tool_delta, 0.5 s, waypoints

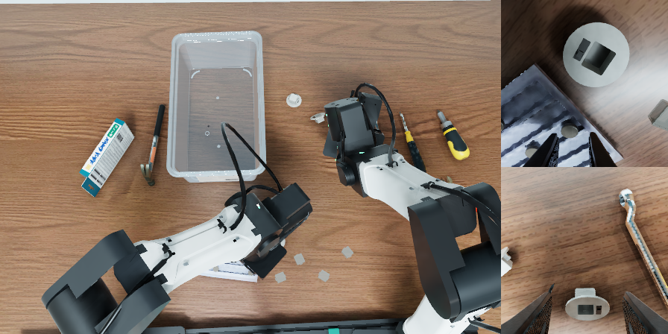R 181 882 388, 17 78 61, 96 0 -27, 46. L -21 895 147, -2 100 -2, 73 0 -68, 20. Camera 926, -3 94 34, 100 3 0

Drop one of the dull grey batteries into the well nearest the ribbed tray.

R483499516499500500501 L503497508500500500499
